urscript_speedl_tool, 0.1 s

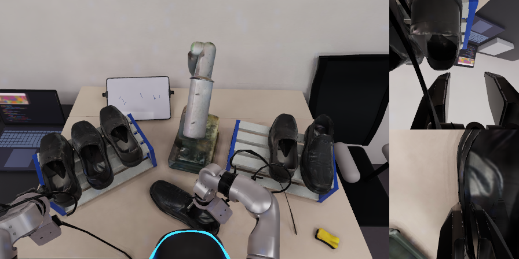R 49 780 269, 7 100 1, -66 5 -75, 6. L -385 573 228, -44 68 59, -82 -5 -56, 34. Camera 837, 2 79 61, 100 -2 0

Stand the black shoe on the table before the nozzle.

speedl(in_tool([0.000, 0.000, 0.000, 0.00, 0.00, 0.00]), a=5) # right
rq_move(255) # right
speedl(in_tool([0.000, 0.000, 0.000, 0.00, 0.00, 0.00]), a=5) # left
rq_move(153) # left
